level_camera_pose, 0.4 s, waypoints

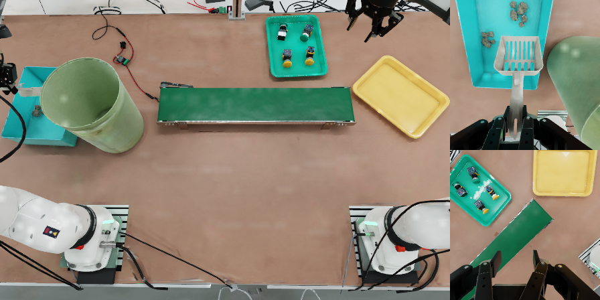R 357 602 540, 0 100 0, 70 0 -71, 55. L -706 738 454, 5 93 -36, 100 -3 4, 22. Camera 1034, -2 95 32, 100 2 0
R589650385500600500570500429055 L323684364505593464600497504022

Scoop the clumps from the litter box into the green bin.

L321708363497592461600501495000
